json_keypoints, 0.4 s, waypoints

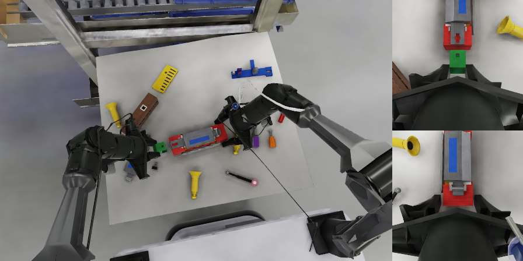R 342 -38 22, -7 53 -84, 99 10 -2, 62. L 322 169 58, 5 -46 -89, -100 -10 -1, 24. Camera 161 84 750, 27 -6 -96, -19 -98 1
{"right": {"points": [349.9, -102.2, 122.9, 300.6, -42.3, 22.6, 382.4, -34.2, 21.0]}, "left": {"points": [315.4, 224.5, 164.7, 299.8, 167.3, 58.1, 343.4, 171.6, 58.4]}}

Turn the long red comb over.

{"right": {"points": [350.4, -102.0, 123.0, 304.0, -42.0, 22.2, 381.8, -34.4, 21.2]}, "left": {"points": [315.6, 224.6, 164.6, 311.7, 168.5, 58.2, 331.6, 170.5, 58.3]}}
